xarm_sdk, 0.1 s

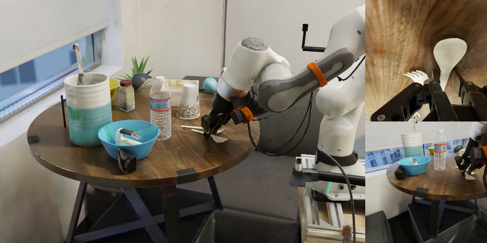R 396 131 16, 35 -25 -90, 57 82 0, 27. Camera 230 1366 590, 18 -90 -39, -98 -20 0
arm.set_servo_cartesian([395.5, 131.2, 16.1, -179.8, 25.5, 145.1])
arm.set_gripper_position(254)

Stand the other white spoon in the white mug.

arm.set_servo_cartesian([396.2, 132.4, 16.4, -179.7, 25.3, 145.4])
arm.set_gripper_position(260)
